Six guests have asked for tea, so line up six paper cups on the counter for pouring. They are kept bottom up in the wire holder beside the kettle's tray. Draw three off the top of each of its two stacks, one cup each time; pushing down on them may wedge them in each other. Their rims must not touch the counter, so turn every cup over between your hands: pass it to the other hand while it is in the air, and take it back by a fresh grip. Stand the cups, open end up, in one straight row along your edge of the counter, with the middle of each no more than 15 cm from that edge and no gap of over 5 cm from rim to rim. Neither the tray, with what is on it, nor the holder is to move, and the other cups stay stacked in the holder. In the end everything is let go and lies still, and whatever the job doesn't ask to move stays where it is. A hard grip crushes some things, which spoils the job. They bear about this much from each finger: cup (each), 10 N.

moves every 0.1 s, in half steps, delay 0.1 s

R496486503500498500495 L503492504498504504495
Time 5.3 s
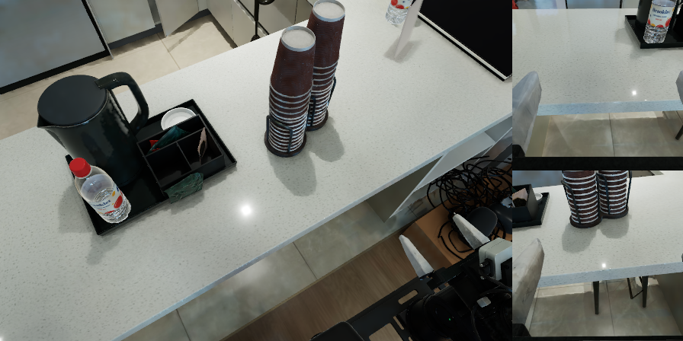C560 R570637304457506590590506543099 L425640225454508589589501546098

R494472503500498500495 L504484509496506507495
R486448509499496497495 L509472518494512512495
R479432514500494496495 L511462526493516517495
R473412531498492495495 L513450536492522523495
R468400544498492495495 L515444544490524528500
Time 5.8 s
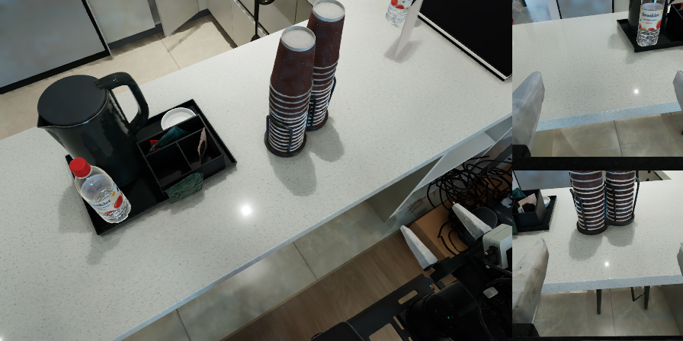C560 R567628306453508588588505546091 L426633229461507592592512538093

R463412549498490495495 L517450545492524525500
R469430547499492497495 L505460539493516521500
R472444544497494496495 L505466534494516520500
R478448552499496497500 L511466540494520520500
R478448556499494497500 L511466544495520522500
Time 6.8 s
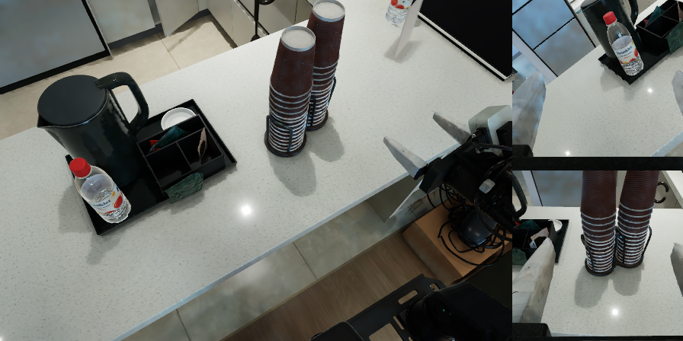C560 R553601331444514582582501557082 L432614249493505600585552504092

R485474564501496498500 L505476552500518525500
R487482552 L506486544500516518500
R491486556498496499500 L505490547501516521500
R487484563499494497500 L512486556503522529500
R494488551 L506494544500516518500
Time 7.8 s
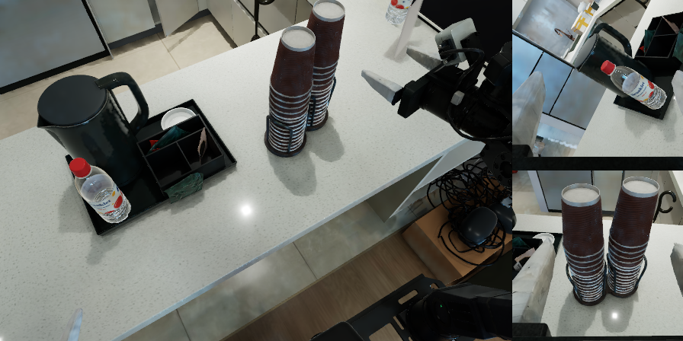C560 R548596357439517577578501562082 L435608271519502598556582488092

R498502560501496498500 L511514553507520522500
R501504555 L510516546505518521500
R503504551500496500500 L509516543506516519500
R502506544 L510514537507514517500
R503508542 L509518534506512514500
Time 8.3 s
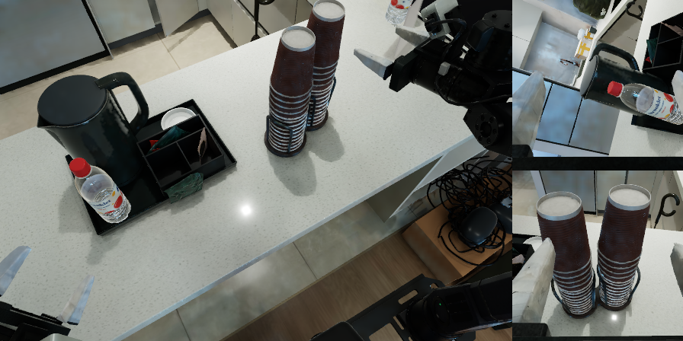C560 R547597370436518575576500565082 L437610282533500595537592487092

R503508538500498500500 L509516530505512512500
R503506533 L509516525503510511500
R504502522 L508510515503506508500
R503500515503498499500 L506508510502506505500
R502500513 L506506510504506505500
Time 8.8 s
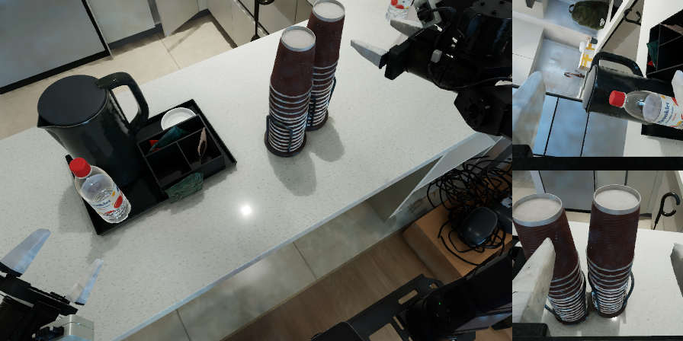C560 R548599378435518574575501566082 L439613288539501592528595488092

R503500515 L505506512503506504500
R503502515500498500500 L504508509502504505500
R503502515 L505506507502504505500
R503500511 L504506505
R501500507 L505504503
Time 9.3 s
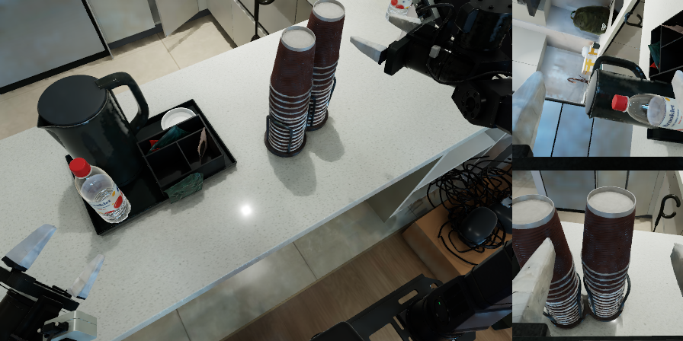C560 R548600381435518574575501566082 L439614290541500591525596489092

R502498505 L504502500
R502498505 L504500500
R503498504 L504500500
R502496501 L504502500
R503496499
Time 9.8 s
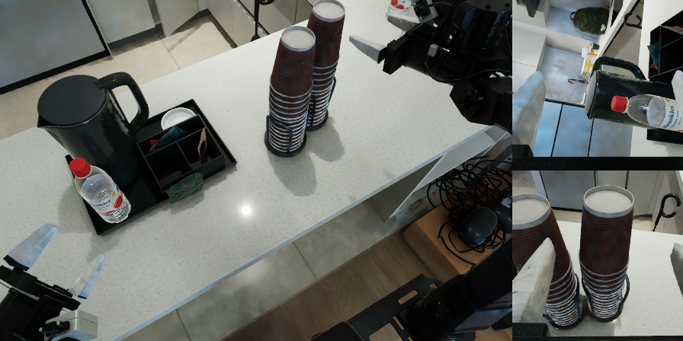C560 R548601382435518573575501566082 L439614290541500591524596489092

R502496501
R502496501
hold
hold
hold
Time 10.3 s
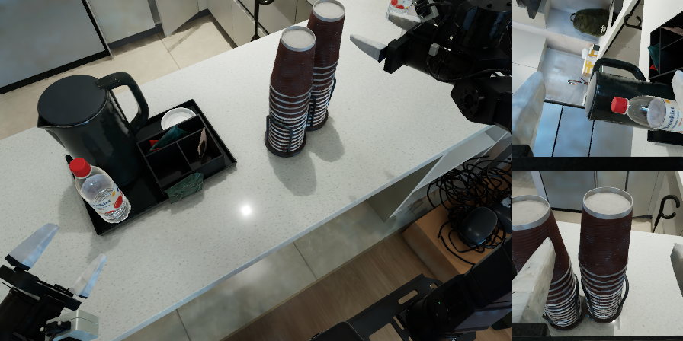C560 R548600382435518573575500566082 L440614290542500591524596489092

hold
R491506509
R481510519
R467522537
R454528546
R449530550
R449528550
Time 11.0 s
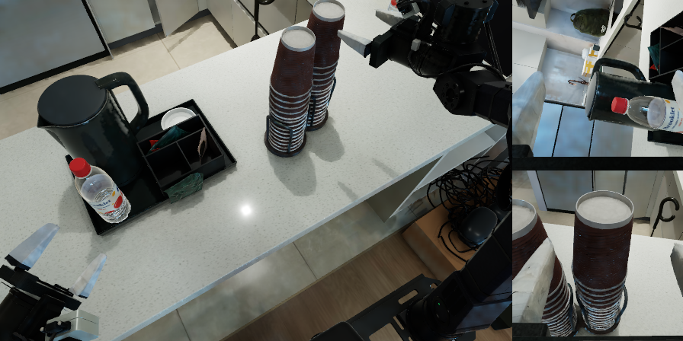C560 R543604389435518574575499566082 L440614290542500591524596489092

R454520546
R459516540
R468512531500502500495
R474508525499502502495
R480506517499500502495
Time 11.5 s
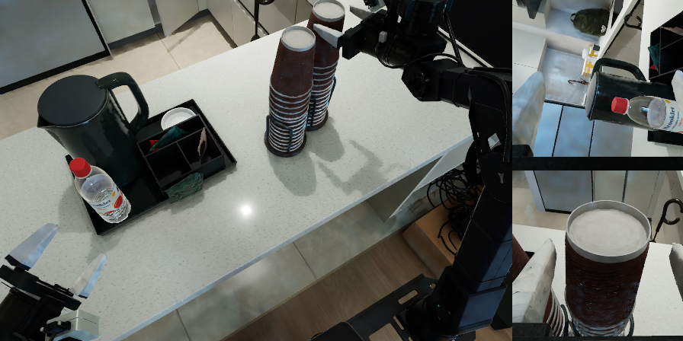C560 R534608399435518574575499566079 L440614290542500591524596489092

R486504510500500500495
R492502503498500499495
R494500499497500501495
R496500498499500502495
R496500498500500500495
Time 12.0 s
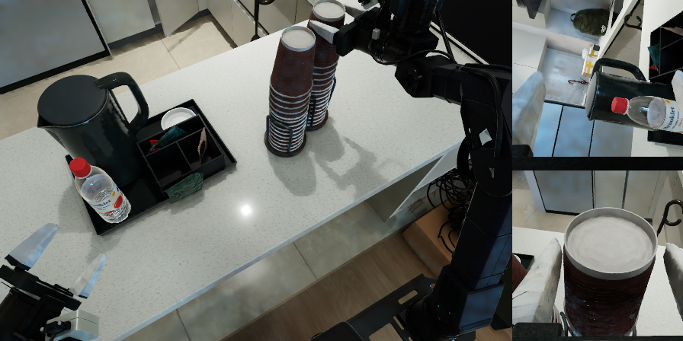C560 R533609401435517574575499566071 L440614290542500591524596489092

R496500498500500500495
R496500498500500500495
hold
hold
hold
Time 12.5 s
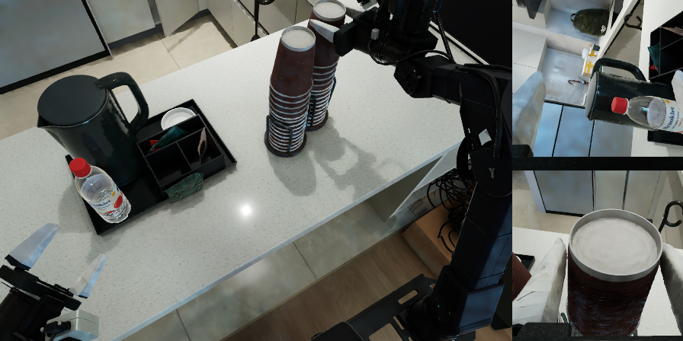C560 R532608401435517574575499566065 L440614290542500591524596489092

hold
R500492500
R500484500
R500456500
R502430501
R502402501
R503390499
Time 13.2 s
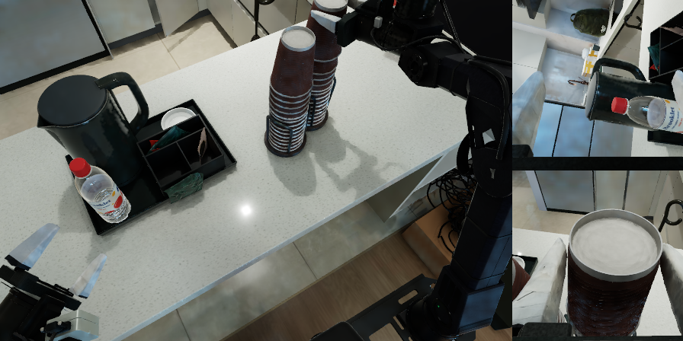C560 R532602401435519574575500566065 L440614290542500591524596489092

R503390499
R504394502
R503420504
R503440504
R504468502
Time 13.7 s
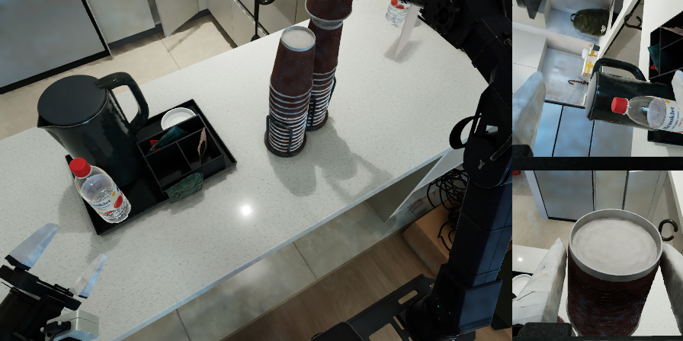C560 R532579401435518574575500566065 L440614290542500591524596489092

R504486502
hold
hold
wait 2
R495498488500496500500 L506500505503502504500
R489500474500492500500 L513500509506504505500
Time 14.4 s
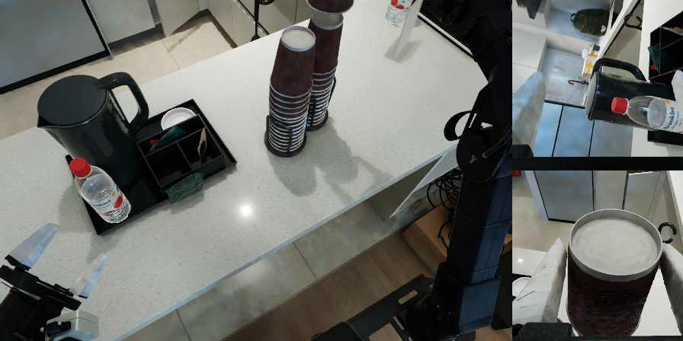C560 R532577401435518574575500566065 L440614290542500591523597489092

R479498449500486500500 L523502516512508511500
R475494431500484500500 L530504520514510516500
R479492449502488501500 L521506516508506511500
R479494449502486501500 L521502516511506510500
R475500440500484500500 L527500518515506515500
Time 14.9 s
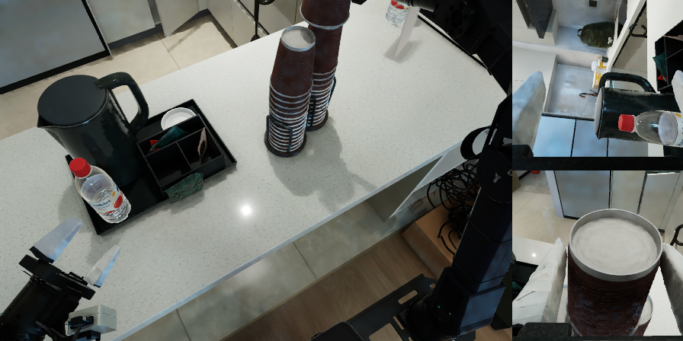C560 R528576390428517567568500573065 L445615293548497588513599496092

R468502427499480497500 L535504523517510515500
R477492445503486499500 L525504517511506510500
R479494446502486501500 L525502517510506512500
R474500437502484501500 L530500520514508516500
R470502428500482500500 L535500523517510515500
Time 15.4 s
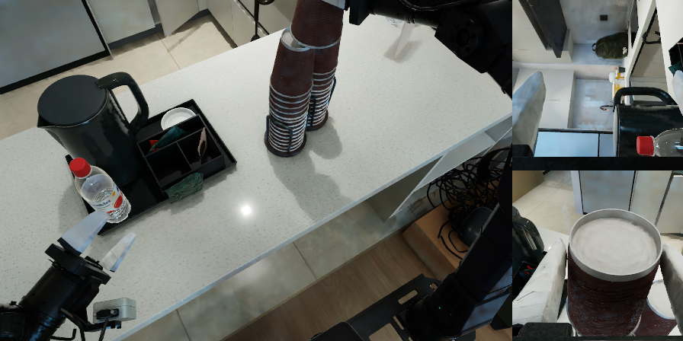C560 R522576377420518558559501581065 L452616297554493584501600508092

R470496423500480500500 L538506527516512517500
R471498422500480500500 L540506527518512518500
R473502430500482500500 L537504524516512517500
R475518435495480497500 L539504525518512518500
R476534438488480494500 L543502527521512520500
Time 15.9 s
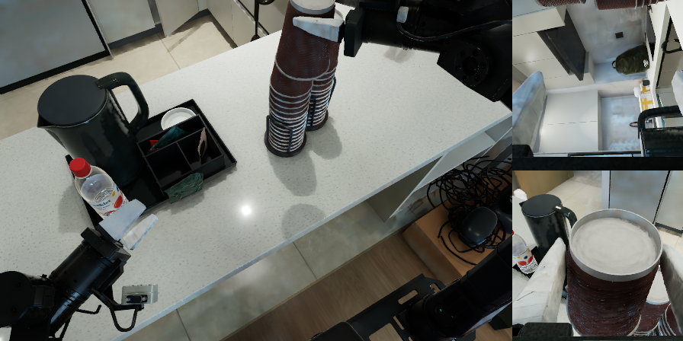C560 R516577360412518544545501589065 L461617303563490577486596524092

R480536451488484494500 L537504524514510516500
R485548460483486493500 L537506524514512516500
R487560464478486491500 L543504527518514521500
R490554472480488490500 L535504523515510515500
R489556474480488490500 L539504525516510517500
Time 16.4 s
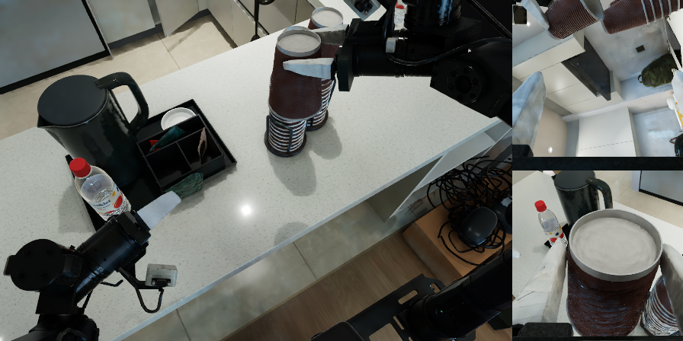C560 R512587350409529529534512593065 L470618309572490569473587541092

R488564471478486491500 L546504528522514523500
R491552477482490491500 L534502522513510514500
R492554480482490491500 L533504524513510514500
R491558475480488492500 L540504527518512521500
R486564470476486490500 L548504529520512522500
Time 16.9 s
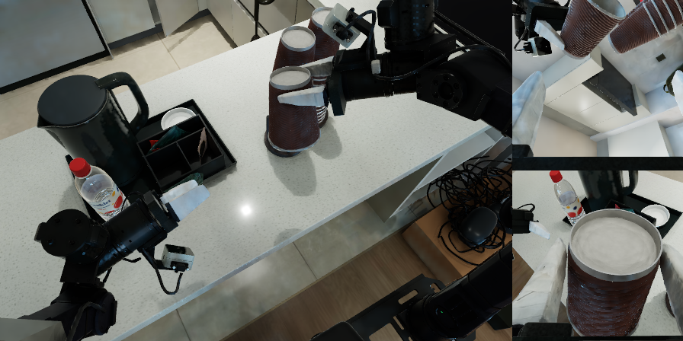C560 R510599344409539516526524593065 L479619314579493560464575556092

R482566470477486488500 L547504527517512520500
R475554469482488491500 L542502524514512516500
R470544466485490494500 L537500524513510514500
R464530465491494495500 L532502521511506510500
R460520468495496497500 L531502518507506508500
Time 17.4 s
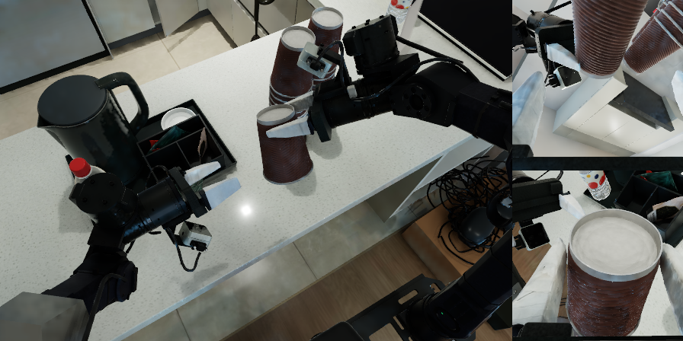C560 R504613336412547500520538590065 L490620320585498552459559570092

R460510473 L527500517505504507500
R463506476 L524500515504502505500
R465504480 L520498513
R472502481 L515500510
R481502488 L510500507
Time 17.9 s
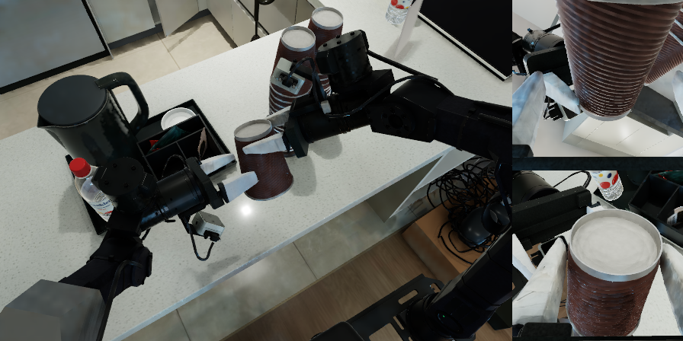C560 R495613331412547499519539590065 L495620323587499550459555573092

R487502491 L506500505
R486502493 L503500506
R484502492 L504500505
R486502493 L503500504
R486502493
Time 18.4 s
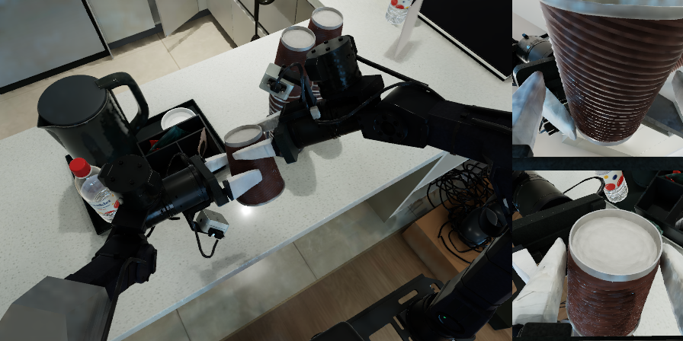C560 R492614329412547498519539590065 L496620324587499550459555573092

R489502494
R491502495
R493502496
R495500497
hold
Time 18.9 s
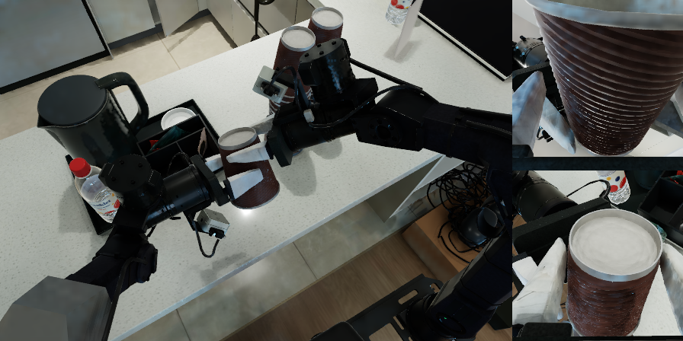C560 R490614328412547498519539590065 L496620324587499550459555573092

hold
hold
L500500500502500501495
L500500500502500501495
L500500500500500500495
L500500500500500500495
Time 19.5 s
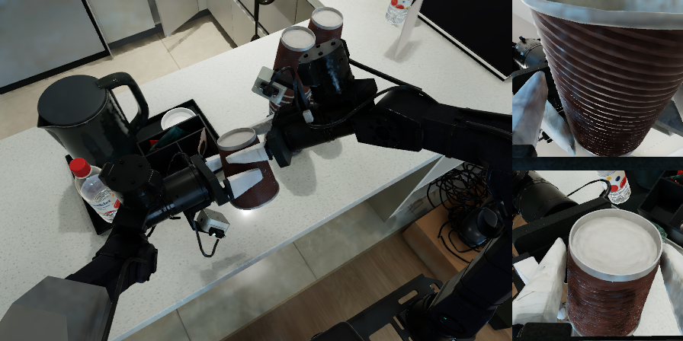C560 R490614328412547498519539590065 L496620324587499550458554573089

L500500500500500500495
L500500500500500500495
L500500500500500500495
L500500500500500500495
L500500500500500500495
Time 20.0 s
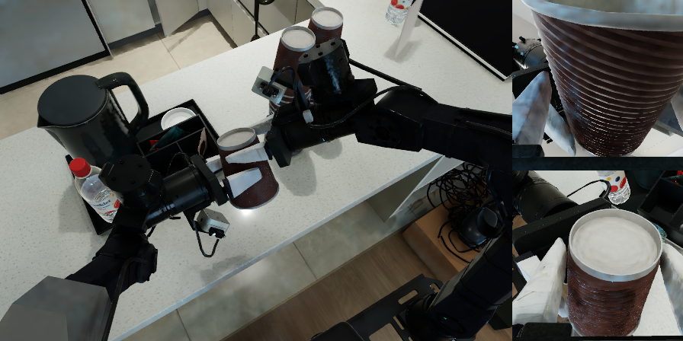C560 R490614328412547499519539590065 L496620324587499550458554573083

L500500500500500500495
L500500500500500500495
L500500500500500500495
L500500500500500500495
L500500500500500500495
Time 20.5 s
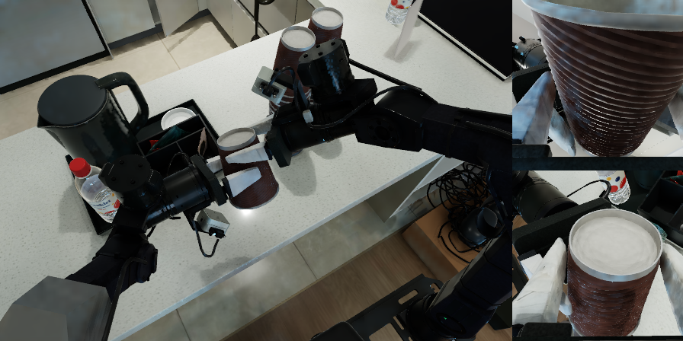C560 R490614328412547499519539590065 L496620324587499550458554573077

L500500500500502500495
L500498500500502500495
hold
hold
hold
